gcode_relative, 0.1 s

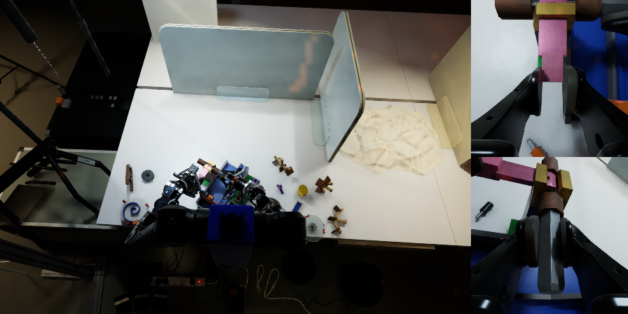R 344 59 122, 54 80 -25, 84 -48 26, 20. L 307 157 137, 58 -33 -74, -50 -86 -1, 20. Camera -200 -13 1278, 48 1 -88, 4 -100 1

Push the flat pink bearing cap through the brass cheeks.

T1 G91 G1 X-3.8 Y-5.7 Z2.5 A0.0 B0.0 C0.0 S33.2
T2 G91 G1 X0.0 Y0.0 Z0.0 A-0.1 B-0.2 C0.0 S5.6
